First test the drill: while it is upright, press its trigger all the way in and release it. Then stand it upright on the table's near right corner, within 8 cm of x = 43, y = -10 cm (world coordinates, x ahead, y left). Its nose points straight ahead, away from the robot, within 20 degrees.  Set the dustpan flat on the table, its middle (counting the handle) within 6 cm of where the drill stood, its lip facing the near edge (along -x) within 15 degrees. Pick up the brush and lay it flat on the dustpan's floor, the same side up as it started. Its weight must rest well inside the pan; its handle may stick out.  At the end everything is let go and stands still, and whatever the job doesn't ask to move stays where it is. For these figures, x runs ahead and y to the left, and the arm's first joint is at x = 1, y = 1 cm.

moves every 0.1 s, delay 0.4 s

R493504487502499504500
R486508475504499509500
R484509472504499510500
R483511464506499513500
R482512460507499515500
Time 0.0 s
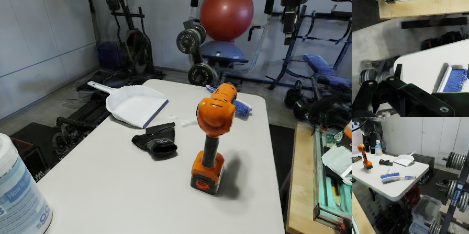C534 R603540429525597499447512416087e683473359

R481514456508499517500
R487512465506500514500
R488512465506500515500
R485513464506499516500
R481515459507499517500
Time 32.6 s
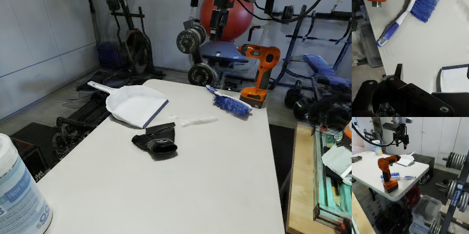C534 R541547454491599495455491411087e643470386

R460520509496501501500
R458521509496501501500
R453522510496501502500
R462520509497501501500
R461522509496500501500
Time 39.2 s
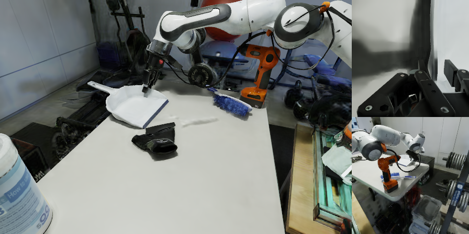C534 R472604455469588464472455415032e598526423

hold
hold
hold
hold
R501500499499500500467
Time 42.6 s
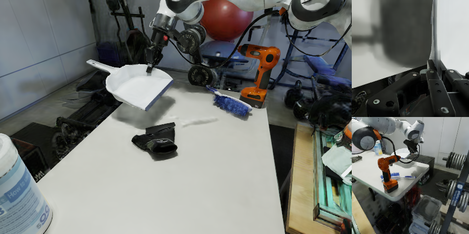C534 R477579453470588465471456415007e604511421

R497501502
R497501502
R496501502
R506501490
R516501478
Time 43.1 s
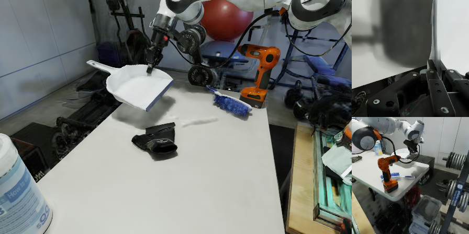C534 R477580453470588464472456415007e604511421

R519501477500501500492
R530499470
R537497466500501498492
R544497461
R539498469
R541498469501501498492
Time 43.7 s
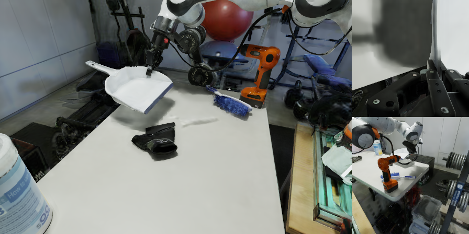C534 R477581449467587464472454415007e606507420

R542499467
R544499463501502498492
R538499471
R539498470502502498492
R539497468
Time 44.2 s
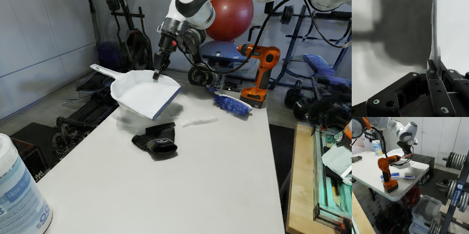C534 R486581438467586462472453417007e614495416

R542497464
R535497473502501499492
R536496472
R537496471501502500492
R539496466
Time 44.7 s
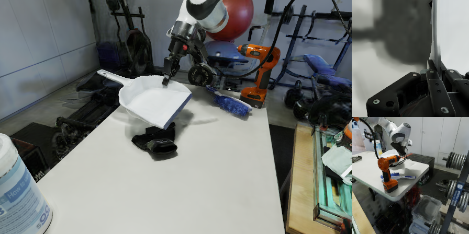C534 R496581426467586461470451418007e622485409

R533496474
R534495473503501499492
R535495471
R538495467502501500492
R531495475
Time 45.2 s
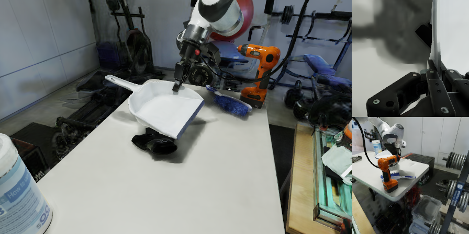C534 R506582414467585460469450419007e629478400

R532494475503502500492
R533494473503502500492
R536494468
R529494475
R530494473503501500492
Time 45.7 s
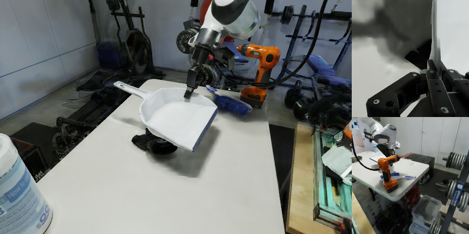C534 R515582403467585459468449420007e635473389

R531493470
R533493464501501500492
R527493470
R529492468
R531491465
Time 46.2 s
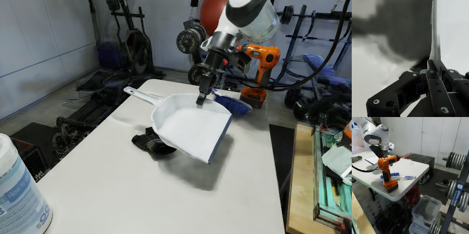C534 R525583393466585460466449421007e642470377

R534491460500500500492
R528491468
R529493467
R530496466
R533499461499500500492e541508468
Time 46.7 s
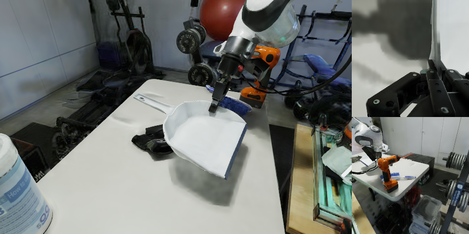C534 R534584382466585460464449422007e650469365

R526498468e534507475
R522506472
R517512478
R514517481
R511518483
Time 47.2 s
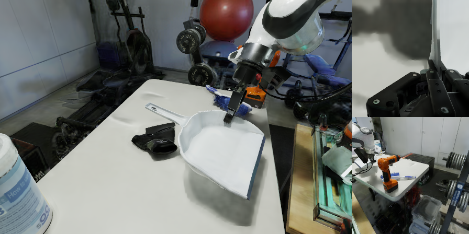C534 R544586371466585460463449422007e659470354

R507512486
R502510487
R499509489
R497509489
R496508489
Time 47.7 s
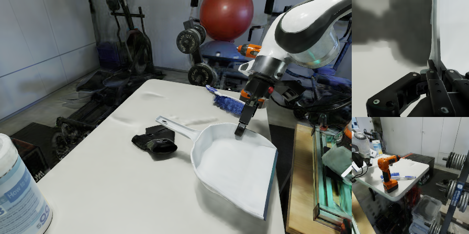C534 R551592365466585460462449423007e663471352

R496508489
R496507489
R496507489
R496505490
R495502490
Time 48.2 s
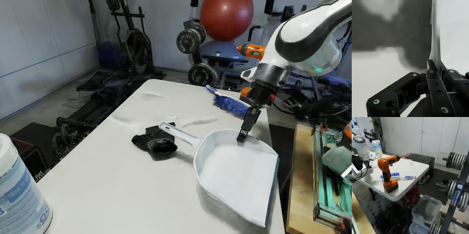C534 R553597364466585461462449423007e661471353

R495499490
R494497490
R494496490
R494496490
R494496491
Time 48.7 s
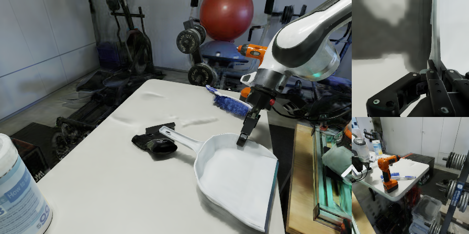C534 R553600364466585461462449423007e659470355

R494496494
R495497497
R497498499
R498500500
hold
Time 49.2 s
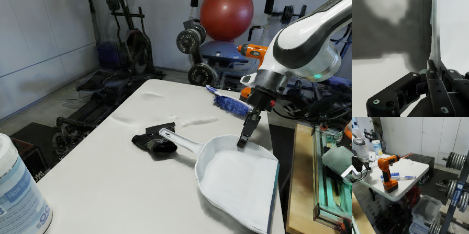C534 R553600362466585460464449422007e659470355

hold
hold
hold
hold
hold
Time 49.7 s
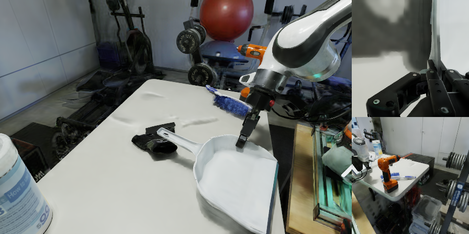C534 R552599361466585460464448422007e659470355

R500503501
R500506501
R501510501
R501512500
R501513500
R500514500
R500510500
R499506499
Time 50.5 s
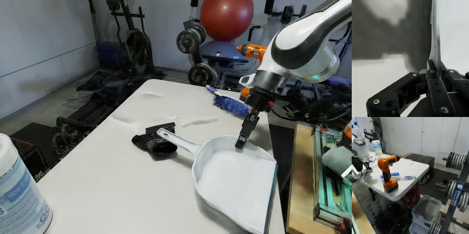C534 R552601361465585460463448423007e657470357

R499503500
hold
R500501500500499501519
R500501501500499501519
R500501501500499501518
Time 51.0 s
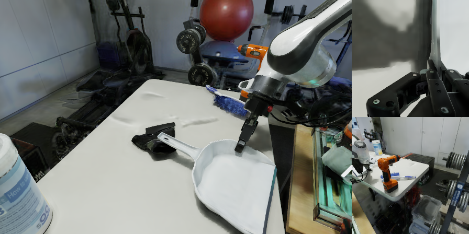C534 R552604361466585460462448423007e654469359

R501502501501499500508
R508486509
R515469516
R516455530501494501500
R517447541502489502500
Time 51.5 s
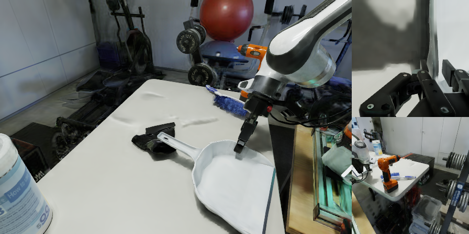C534 R552604361465584459463448423026e654469359

R511455545504484504510
R504466544504479505510
R501480529503483503507
R496486529502481503507
R493489530501478503507
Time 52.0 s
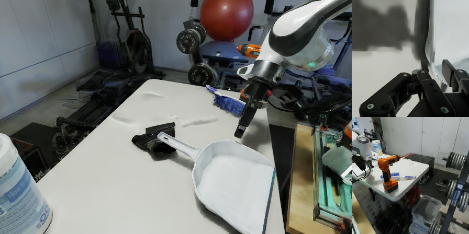C534 R552593370465584458471447420028e660470355

R494492524500482502500
R492491527500482502506
R493492526500481501506
R493492525501481501500
R496494518500486500500
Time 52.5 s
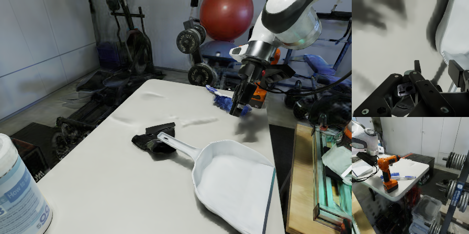C534 R550585383468584456494452413043e658469358

R498495515499488500506
R500496513500489499506
R502495513500490499500
R502495512500491499500
R503496511500492499500
